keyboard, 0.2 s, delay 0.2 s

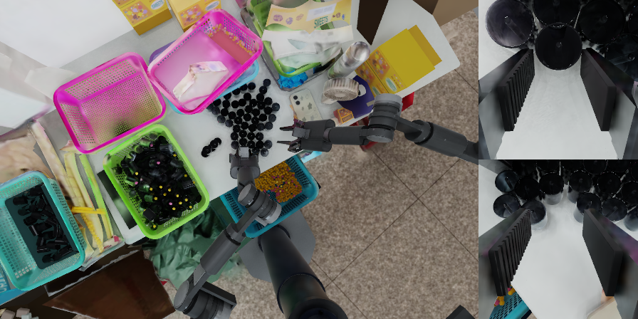R 145 863 114, -53 84 11, 20 0 98, 39. L 12 943 61, -1 93 37, 100 1 1, 35. Camera 975, 0 100 4, 100 0 0

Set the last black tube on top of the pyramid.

L> x14
